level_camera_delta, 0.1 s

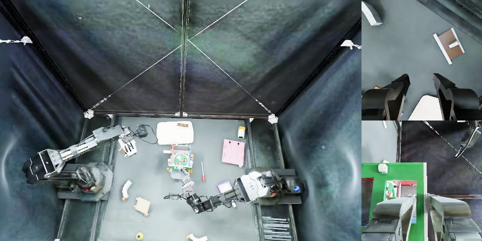R 16 1104 277, -44 0 90, 0 -100 1, 15. L -246 1073 364, 3 100 1, -49 1 87, 33. Camera 1254, 2 90 44, 100 -2 0

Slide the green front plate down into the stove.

R501515500501500499485 L497510499499501504501
